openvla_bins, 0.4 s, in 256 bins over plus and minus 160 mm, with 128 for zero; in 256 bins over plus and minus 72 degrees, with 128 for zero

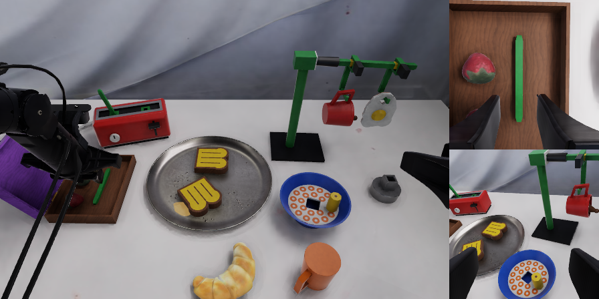R 249 10 356, -47 -31 82, 88 -12 46, 75. L -259 50 582, 2 45 89, 100 1 -3, 30. Camera 497, -1 -73 -68

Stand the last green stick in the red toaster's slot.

128 128 128 128 128 128 195 131 137 146 128 128 128 56
